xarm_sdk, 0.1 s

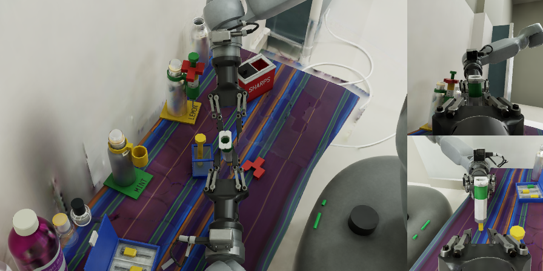R 426 -9 123, -43 73 -53, 89 43 -14, 29. L 413 41 166, 42 -89 17, -90 -41 13, 25. Camera 141 676 1068, 29 -55 -78, -89 -46 0
right.set_servo_cartesian([426.1, -9.0, 123.3, -165.3, -56.6, 103.1])
right.set_gripper_position(258)
left.set_servo_cartesian([413.4, 41.0, 166.2, 36.3, -77.5, 78.6])
left.set_gripper_position(218)

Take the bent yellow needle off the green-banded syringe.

right.set_servo_cartesian([428.2, -11.2, 120.8, -165.4, -57.7, 102.1])
right.set_gripper_position(247)
left.set_servo_cartesian([413.5, 41.0, 166.3, 36.4, -77.6, 78.4])
left.set_gripper_position(0)
